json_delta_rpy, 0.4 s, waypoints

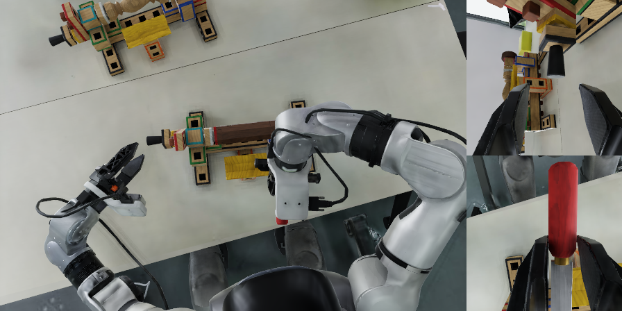R 178 -63 147, -39 11 -92, 23 97 2, 20. L 311 182 93, 64 -73 -25, -34 3 -94, 40. Camera 146 32 834, 16 -4 -99, -22 -98 0

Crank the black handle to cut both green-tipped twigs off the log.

{"right": {"position": {"x": 5.2, "y": -54.5, "z": 14.9}, "rotation": {"roll": 0.0, "pitch": 0.9, "yaw": -18.1}, "grip": 0.00}, "left": {"position": {"x": -0.8, "y": 2.2, "z": 0.0}, "rotation": {"roll": 0.0, "pitch": -0.3, "yaw": 0.5}, "grip": 0.50}}
